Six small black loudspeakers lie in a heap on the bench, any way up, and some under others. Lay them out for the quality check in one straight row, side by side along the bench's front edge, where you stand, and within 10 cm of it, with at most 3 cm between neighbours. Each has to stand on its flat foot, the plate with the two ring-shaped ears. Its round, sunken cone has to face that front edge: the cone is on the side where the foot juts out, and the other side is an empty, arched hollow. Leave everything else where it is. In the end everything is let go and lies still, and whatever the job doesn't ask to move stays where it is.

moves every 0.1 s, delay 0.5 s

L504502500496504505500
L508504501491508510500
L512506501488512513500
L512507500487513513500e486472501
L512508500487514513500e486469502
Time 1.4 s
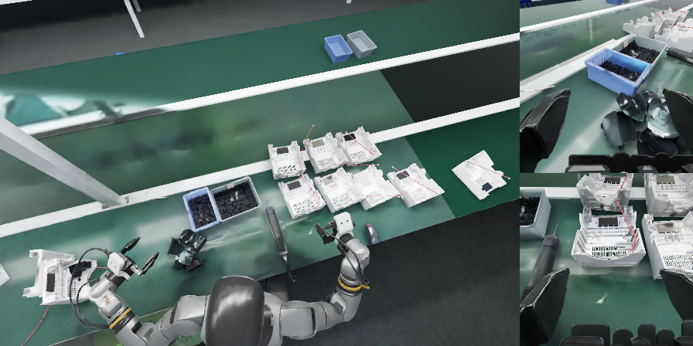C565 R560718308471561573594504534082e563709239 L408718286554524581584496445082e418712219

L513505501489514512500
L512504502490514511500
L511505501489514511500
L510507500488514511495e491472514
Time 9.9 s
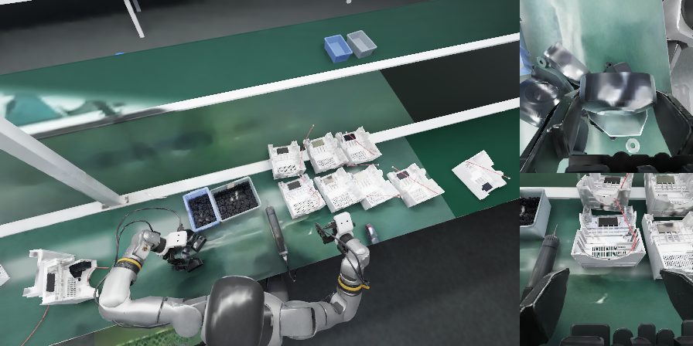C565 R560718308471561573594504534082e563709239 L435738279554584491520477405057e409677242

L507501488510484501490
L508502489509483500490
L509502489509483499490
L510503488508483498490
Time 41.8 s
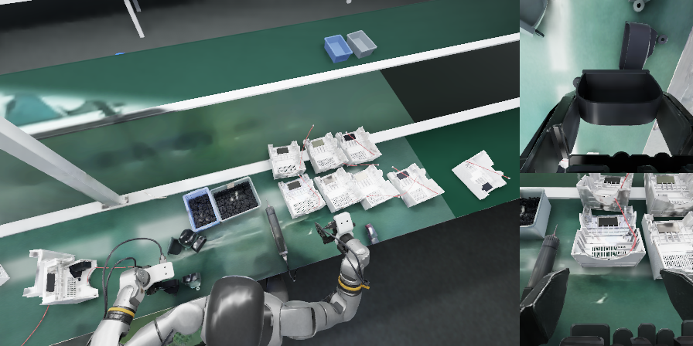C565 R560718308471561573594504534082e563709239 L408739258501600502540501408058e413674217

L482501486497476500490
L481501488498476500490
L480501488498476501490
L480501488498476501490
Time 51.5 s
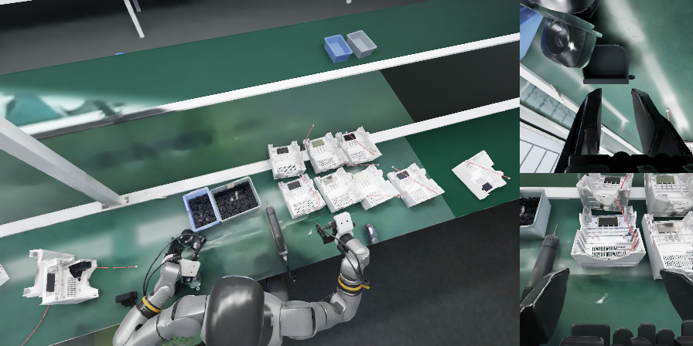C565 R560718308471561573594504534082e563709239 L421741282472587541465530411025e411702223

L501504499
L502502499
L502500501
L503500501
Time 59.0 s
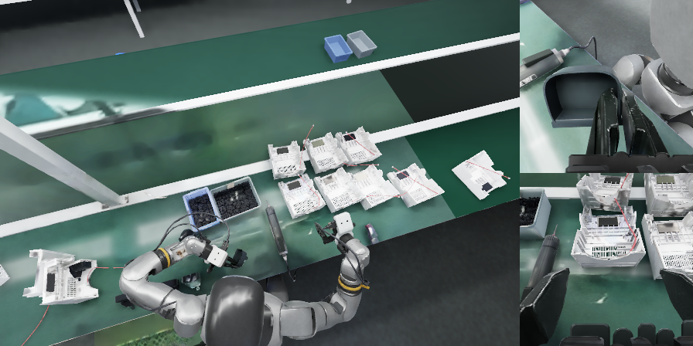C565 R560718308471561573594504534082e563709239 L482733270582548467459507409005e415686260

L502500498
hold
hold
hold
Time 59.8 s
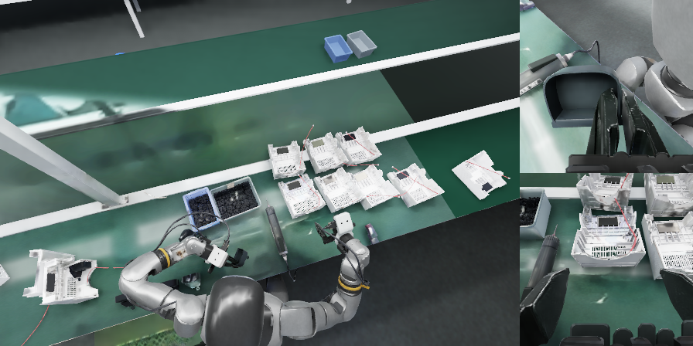C565 R560718308471561573594504534082e563709239 L483731270583547468460509409005e415686260

L486494500502498502495
L473488500504497504495
L468485499505498505495
L470481496506498504495
L469479495507496503495
L471479495507496503495
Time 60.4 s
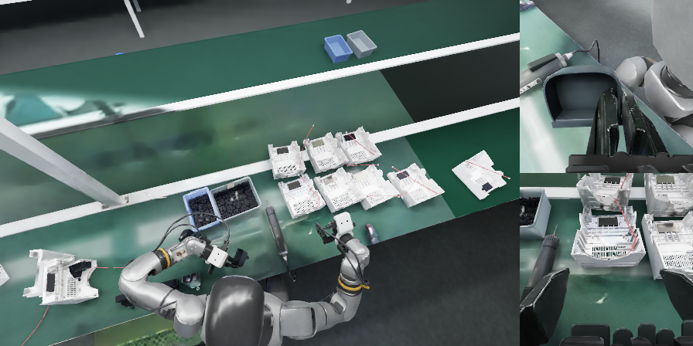C565 R560718308471561573594504534082e563709239 L481731270583547470461509408005e414684257

L470476491508494501495
L466473488510491500495
L470475484511488496495
L477479481511487493495
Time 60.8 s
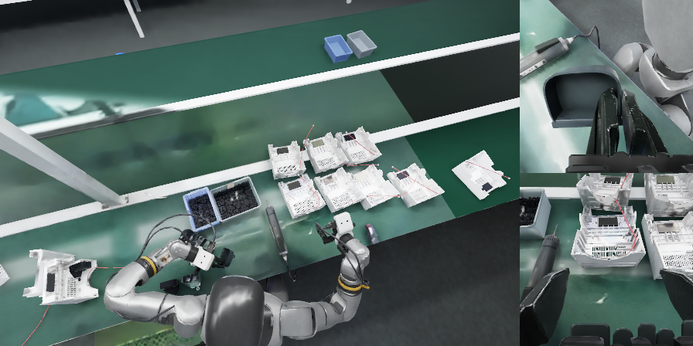C565 R560718308471561573594504534082e563709239 L469727270580555477465512407005e411677249

L487485483511487489495
L492490484511488488495
L500495488509490484495
L504499490507491483495
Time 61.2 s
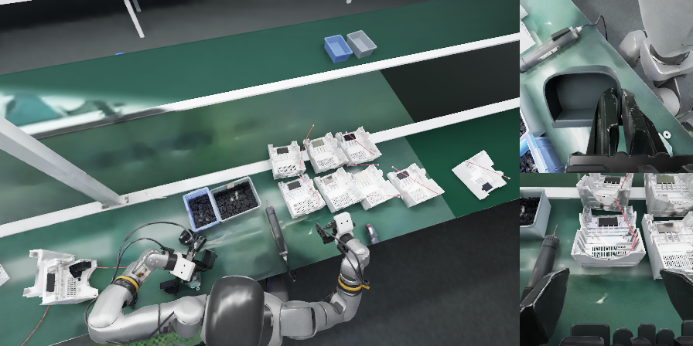C565 R560718308471561573594504534082e563709239 L455717266580559495476524406005e411667233

L509502494506493481495e494525491
L512503496504495481495e493529494
L517504499502497480495
L520506500499500479495
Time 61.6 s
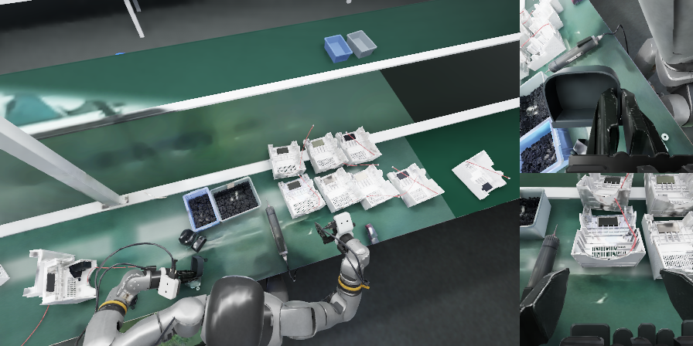C565 R560718308471561573594504534082e563709239 L452712262587548513492540408005e413665223

L524505502498503480495
L525506503496505480495
L529506504493508482495
L531508504491511484495
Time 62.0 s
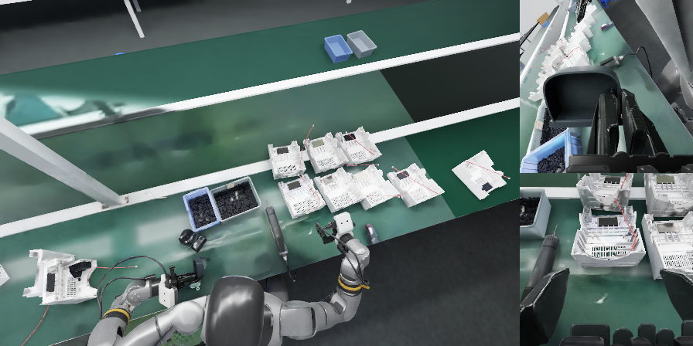C565 R560718308471561573594504534082e563709239 L457711262595522525510552415005e411676221

L534512503486514489495
L537513502484515491495
L538518500481517498495
L537521499482518503495
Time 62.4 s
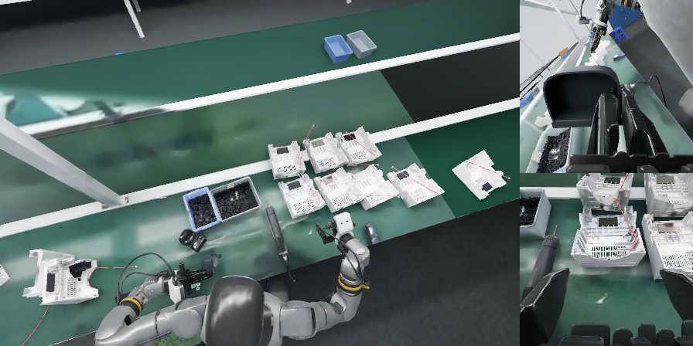C565 R560718308471561573594504534082e563709239 L466710265598495517517553417005e408688228

L533526497483516509495
L529529496484515513495
L524533495486513517495
L521535496487511519495
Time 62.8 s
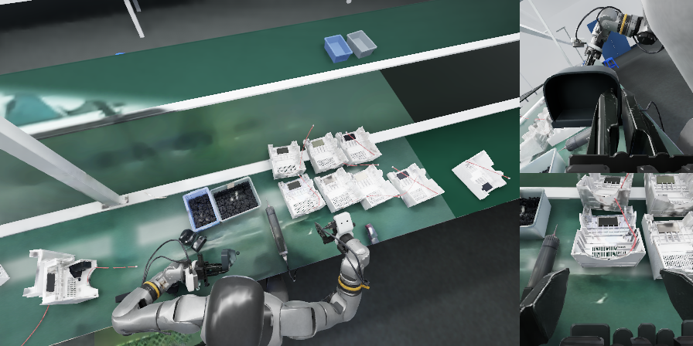C565 R560718308471561573594504534082e563709239 L480713267599483500508543410005e410702238

L515539496489508521495
L510542496491507523495
L504542497493505521495
L501539498495504517495
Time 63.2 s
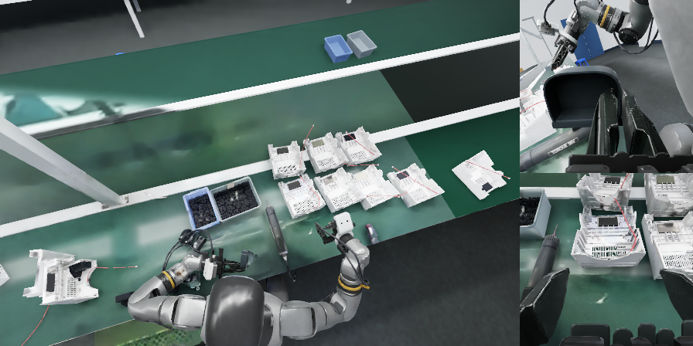C565 R560718308471561573594504534082e563709239 L491721267599493484487528405005e414711245

L499530498497502512495e506508500
L498524498499501508495
L498520499500501505495
L497518500500501503495
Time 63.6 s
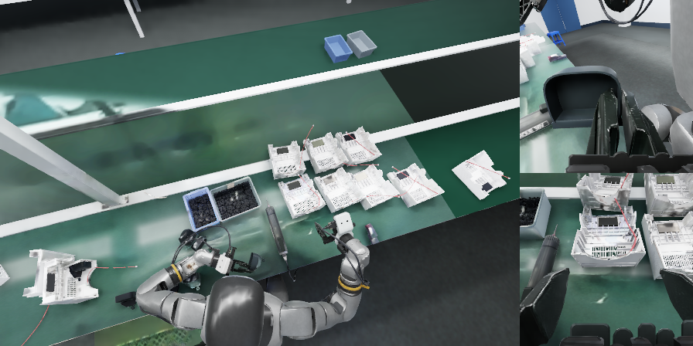C565 R560718308471561573594504534082e563709239 L496732267597512477475515404005e417714250

L498515499
L497513498
L498511497
L498510497
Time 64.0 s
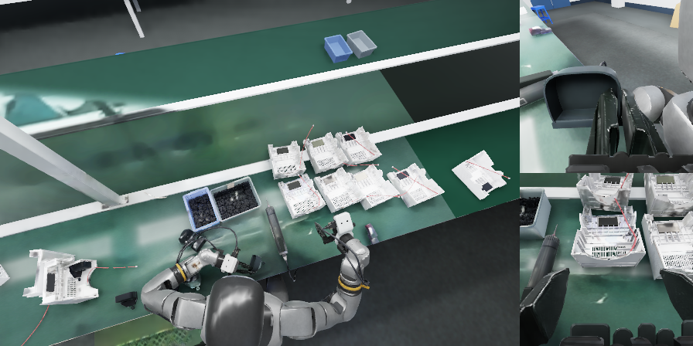C565 R560718308471561573594504534082e563709239 L497742266594522474472508404005e419717251

L498510497
L497510497
L498507497
L498504497
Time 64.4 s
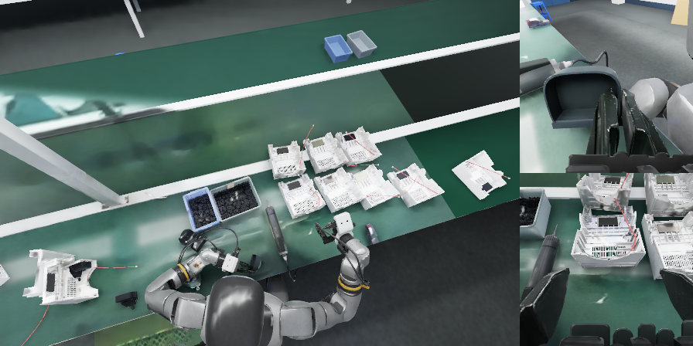C565 R560718308471561573594504534082e563709239 L497747267594524474472508404005e421719250

L498502496
L498502497
L498501497
L498501497
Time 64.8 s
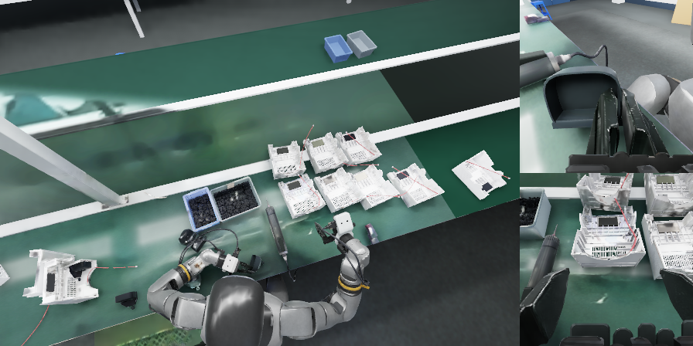C565 R560718308471561573594504534082e563709239 L497749267594524474472508404005e422721250

L499501497
L499500498
hold
hold
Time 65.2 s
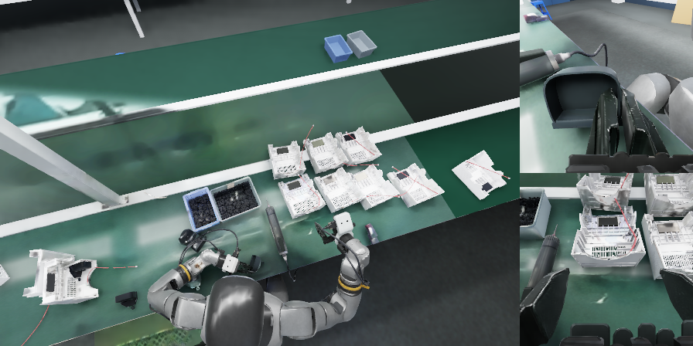C565 R560718308471561573594504534082e563709239 L496750267594524474471508405005e422721250

hold
hold
L500500500500500501518
L500500500500500501518
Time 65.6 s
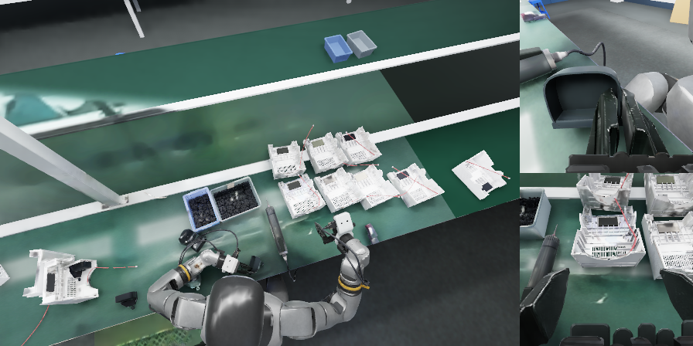C565 R560718308471561573594504534082e563709239 L496750266593524473471508405005e422721250

L500501500500500501513
hold
hold
hold
hold
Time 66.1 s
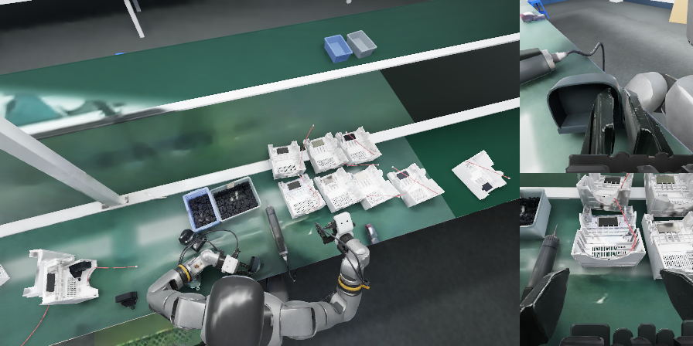C565 R560718308471561573594504534082e563709239 L496750266593525473470508405020e422720250

L490493504
L480486506
L477480509500499500500
L480479509501499500500
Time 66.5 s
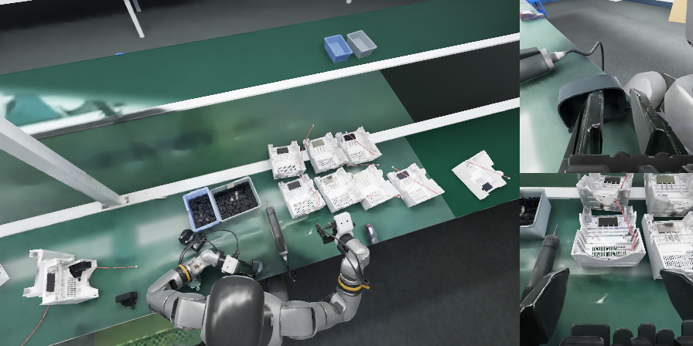C565 R560718308471561573594504534082e563709239 L496750266593525473470508405022e421720250

L488485508502500506520
L494490507502500511520
L500495507503500516529
L502498508504499519521
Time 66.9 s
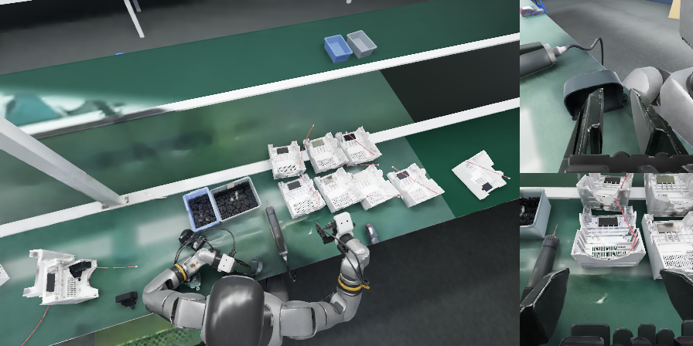C565 R560718308471561573594504534082e563709239 L490748267592528473470507405022e418716250

L503500508504499521530
L501502506504499522521
L500503505504498522510
L500504505504498522500
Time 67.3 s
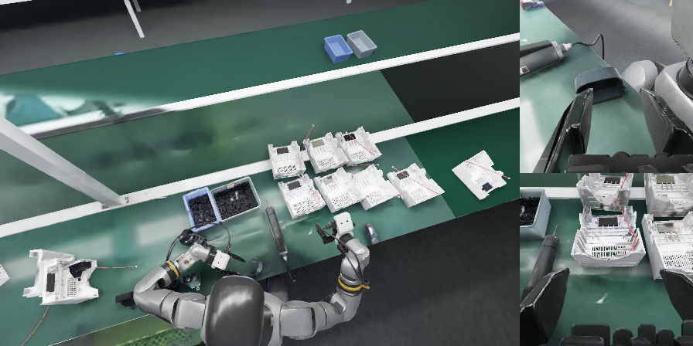C565 R560718308471561573594504534082e563709239 L487744270588539473469506405051e415710253

L500504505504498522500
L499504506504498522500
L498504506503498522500
L498504506503497522500
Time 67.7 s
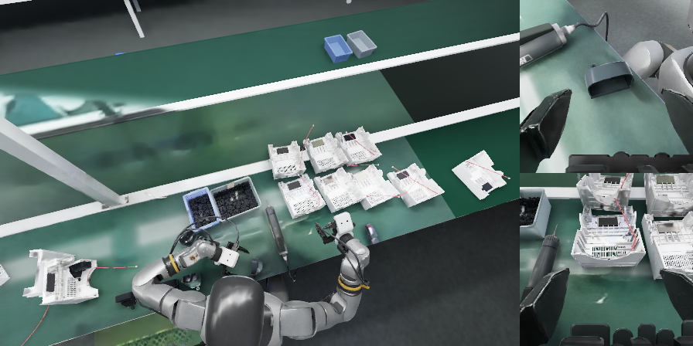C565 R560718308471561573594504534082e563709239 L488744272577559476468505405080e415706258

L496504504501497515500
L495504502500497508500
L496502502500498503500
L500499503
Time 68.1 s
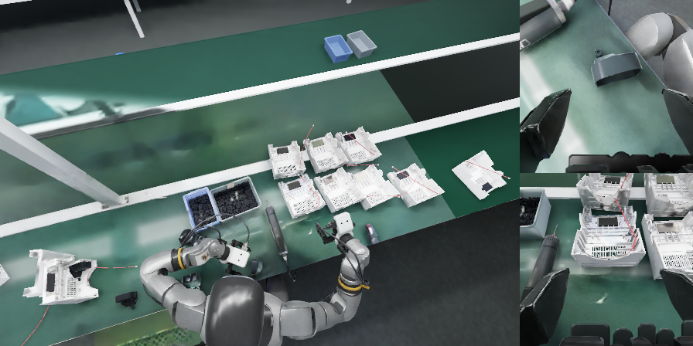C565 R560718308471561573594504534082e563709239 L489744275558580482467503406080e421705268

L501498503
L501498503
L500499503
L500499503
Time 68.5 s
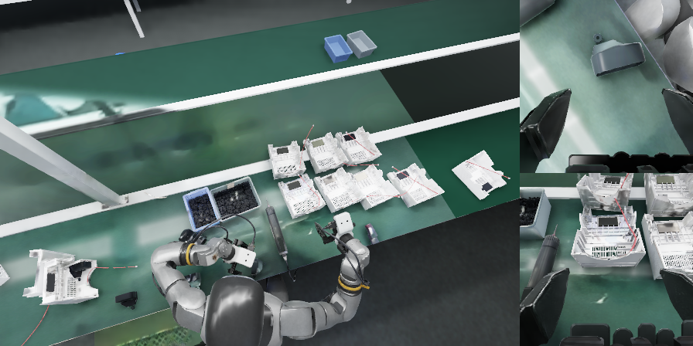C565 R560718308471561573594504534082e563709239 L488745275547587484469499405080e426705274

L500499502
L501499502
hold
hold
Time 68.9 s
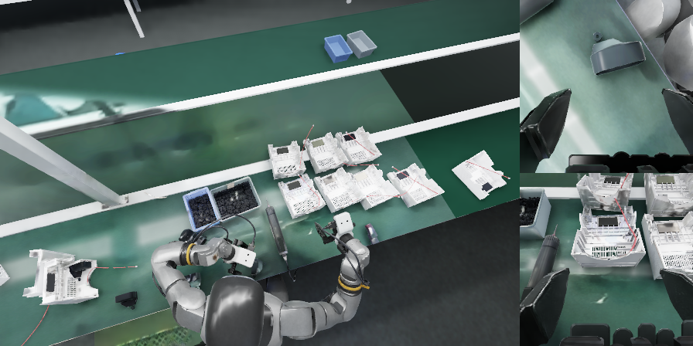C565 R560718308471561573594504534082e563709239 L488745275547587484469499405080e427705274

hold
hold
L504503497498495496500
L508507494496489493500
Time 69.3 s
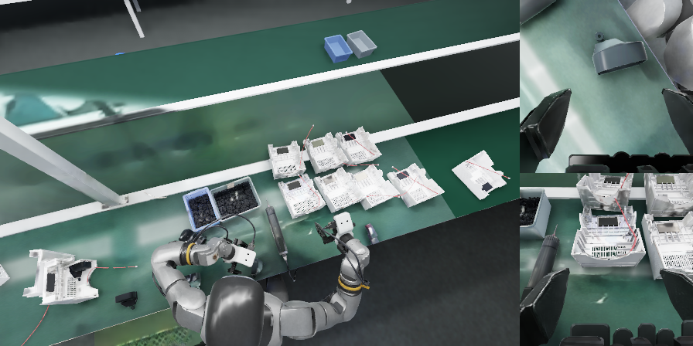C565 R560718308471561573594504534082e563709239 L488745275547587484469500405080e426705274

L510510493495485490500
L510511494496485490500
L511511496496487491500
L513511495497489492500
L513513497498492494500
L513515497499495497500
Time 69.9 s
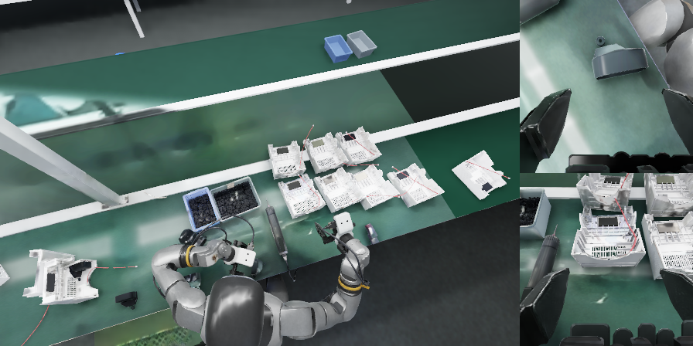C565 R560718308471561573594504534082e563709239 L490747274553584485477498403080e426709271

L512516498
L511516495
L505512495
L502507494
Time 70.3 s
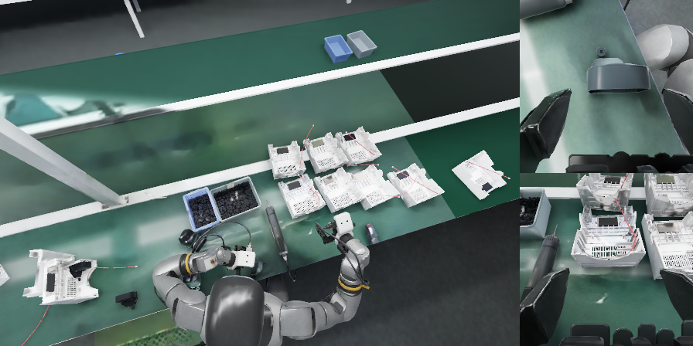C565 R560718308471561573594504534082e563709239 L494751272563577490492493401080e426716264

L499504495
L500502495
L500502495499501500460
L500502495499501500460
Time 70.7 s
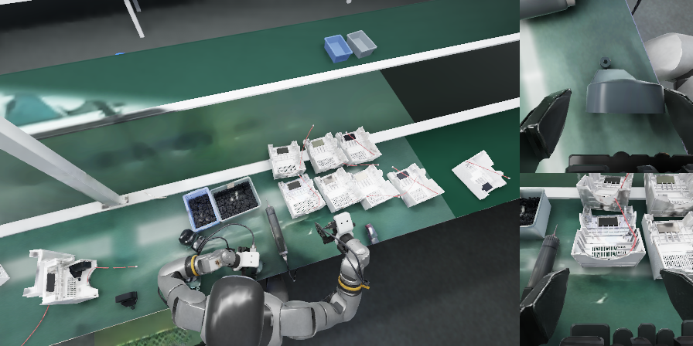C565 R560718308471561573594504534082e563709239 L498755272565576492496494400080e428720263

L500502496499501500460
L500501497499500500460
L500501497499500500460
L500501498499500500460
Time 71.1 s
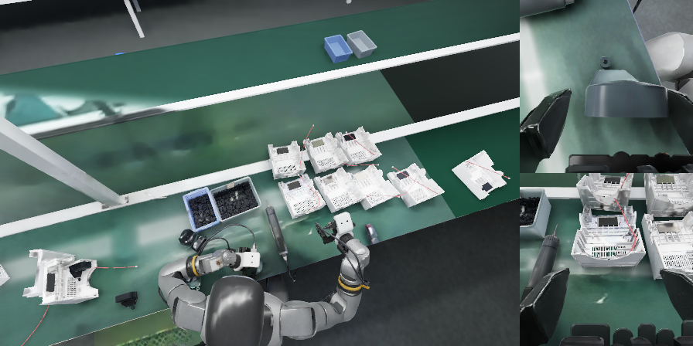C565 R560718308471561573594504534082e563709239 L499756272565576492496494400073e429720263

L500493498
L500485498
L499474499
L501466503
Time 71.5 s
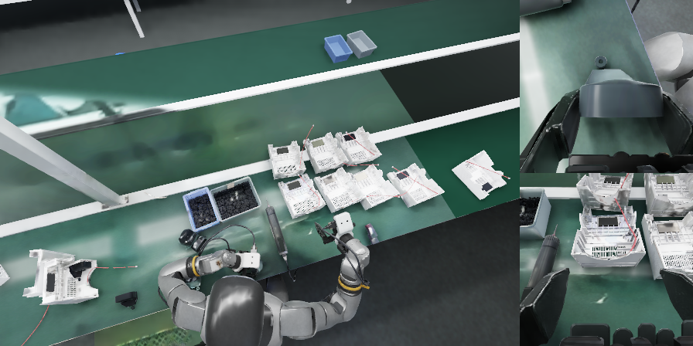C565 R560718308471561573594504534082e563709239 L499757271565576492496494400058e429720263

L500475503
L499488504e501495507
L498497504e497495504
L500497503
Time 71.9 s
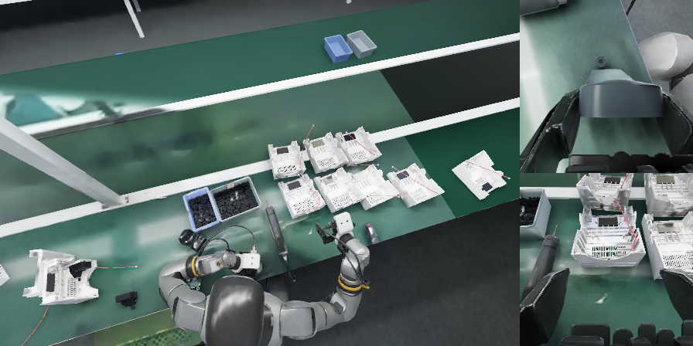C565 R560718308471561573594504534082e563709239 L498754270564576491495492400058e429720263

L502498502
L501498503
L501498503
L501499502
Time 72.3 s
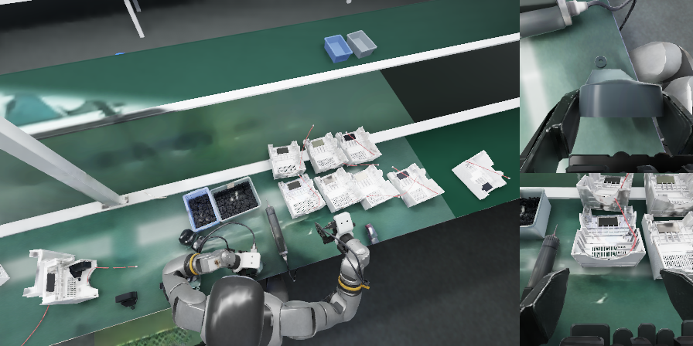C565 R560718308471561573594504534082e563709239 L498747270564576491495492400058e431720266

L500499502
hold
hold
hold
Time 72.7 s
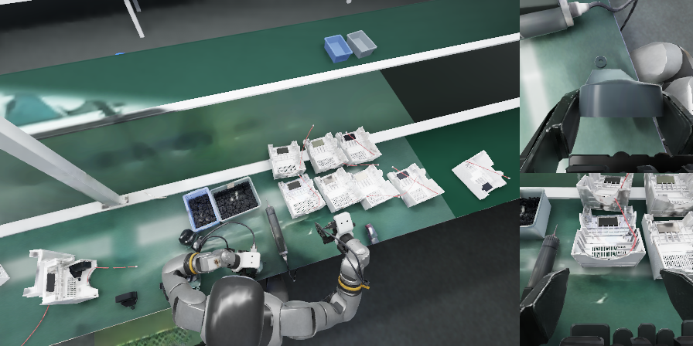C565 R560718308471561573594504534082e563709239 L498747270565576491495492400058e431719266

hold
L495500500501508501490
L491500499503515503490
L488501497503521504490
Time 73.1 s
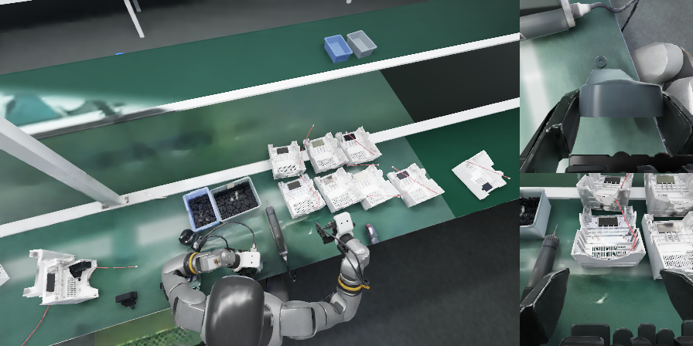C565 R560718308471561573594504534082e563709239 L498747271565576492495493400058e430717267

L489501494503522503490
L487502495502523503490
L487502495502523502490
L486502497502524502490
L486501497502524501490
L485501498502524501490
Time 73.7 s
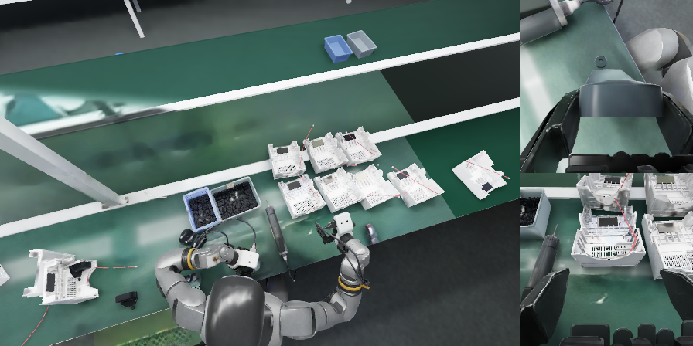C565 R560718308471561573594504534082e563709239 L494746271559579482475496403058e427711271

L485501498502524500490
L485501499501524500490
L484501499501523499490
L484500500500523499490
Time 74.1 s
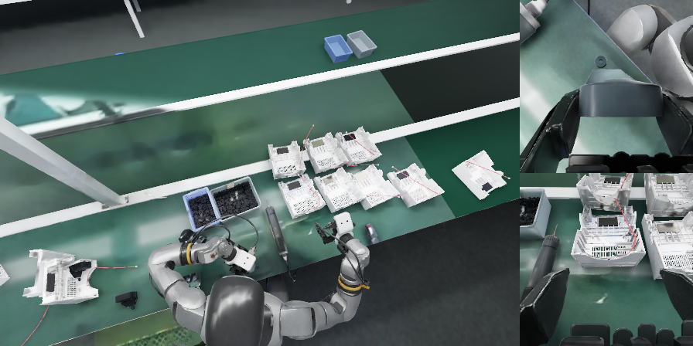C565 R560718308471561573594504534082e563709239 L490746270551580468449498414058e425704273

L484500500500524498490
L485500500499523497490
L484500500499523497490
L486504500499520497490
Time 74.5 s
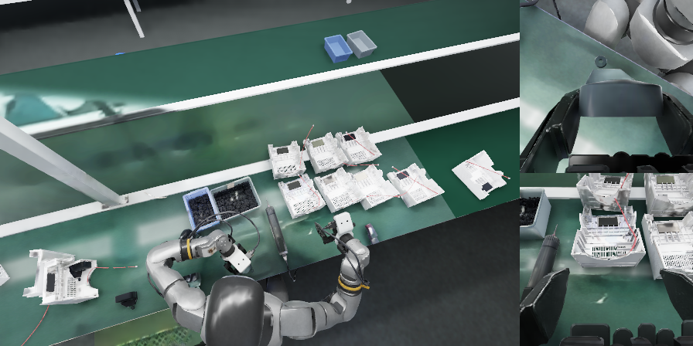C565 R560718308471561573594504534082e563709239 L485746270540580455426499432058e424702274

L488508501499517497490e507496508
L492514501499511498490e507496507
L495516499498505499490
L498516498
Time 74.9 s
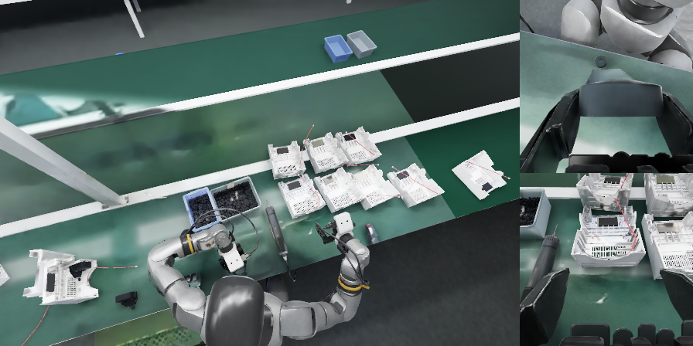C565 R560718308471561573594504534082e563709239 L481745269530578445412501453058e425702275

L498514500
L499510500e504497504
L499509500e504495505
L499509500
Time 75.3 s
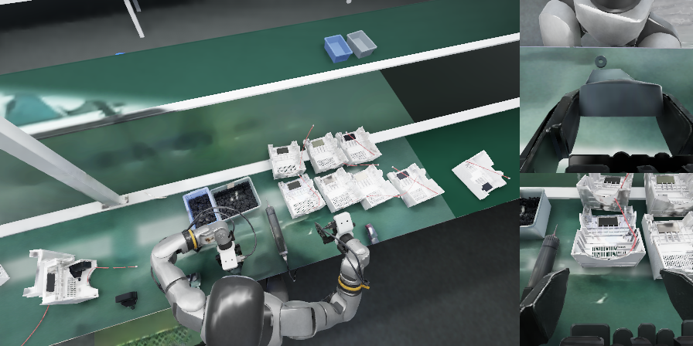C565 R560718308471561573594504534082e563709239 L477748270522577440404504471058e428701277

L499509499
L500508500
L499507500
L499505500
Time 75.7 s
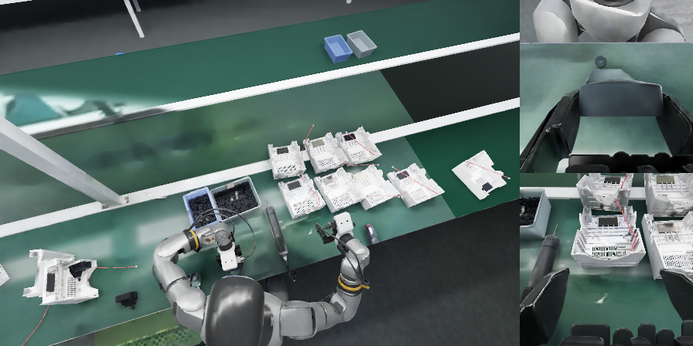C565 R560718308471561573594504534082e563709239 L477753269521577440404504472058e429702277

L499503500e502497503
L499502500e502496503
L499502500
L499502500
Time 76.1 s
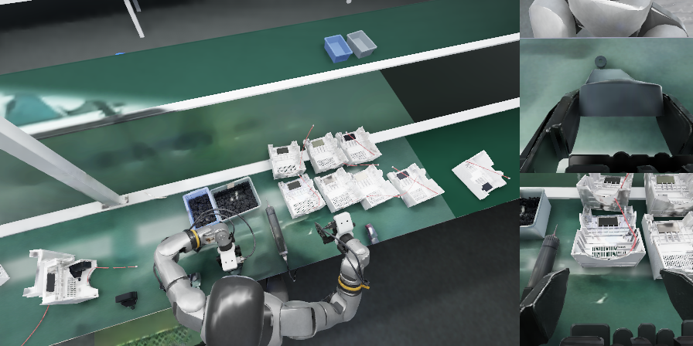C565 R560718308471561573594504534082e563709239 L477756269522576439404504471058e430702278

L499502500
hold
hold
hold
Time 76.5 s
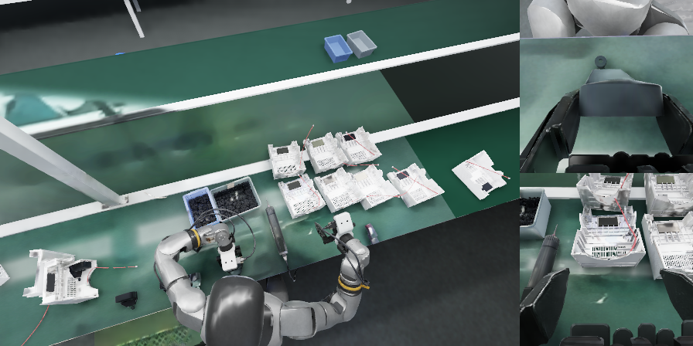C565 R560718308471561573594504534082e563709239 L477756269521576439404505472058e430702279

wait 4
L499502500500500501514
L499502500500500501514
L499501500500500501512
hold
hold
L501498500
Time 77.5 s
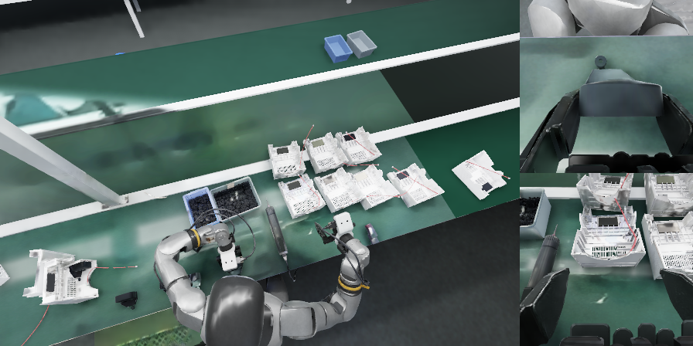C565 R560718308471561573594504534082e563709239 L477756269522576439404504471060e430702279

hold
L498488508
L495478515
L494474517501503499500
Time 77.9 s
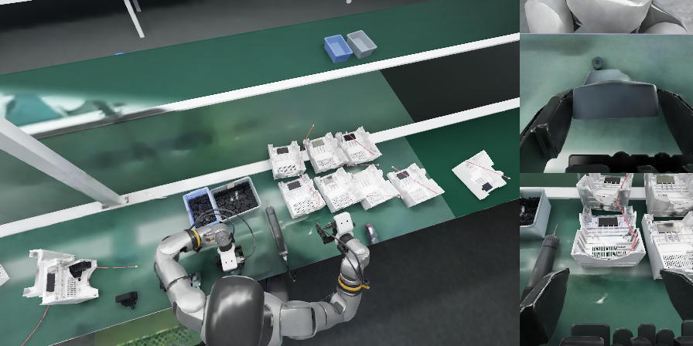C565 R560718308471561573594504534082e563709239 L477757269521576439404503471071e430702279

L494476516503505498500
L493485511506510497484
L492491507509514497484e502484505
L492496505511517497476e503484505
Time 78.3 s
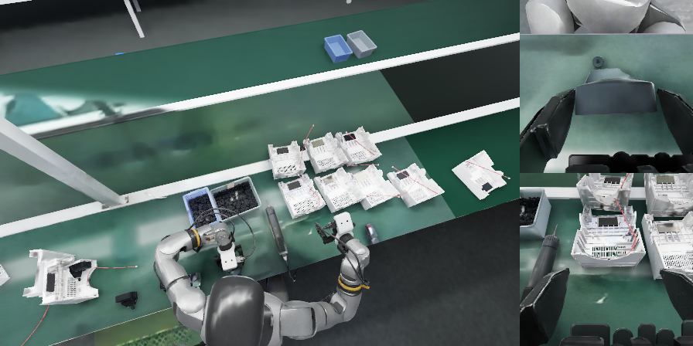C565 R560718308471561573594504534082e563709239 L476753271520577439404503472071e430700279

L489500501511519499483
L489503499509520499476
L490501501510521499483
L490500503510521500492
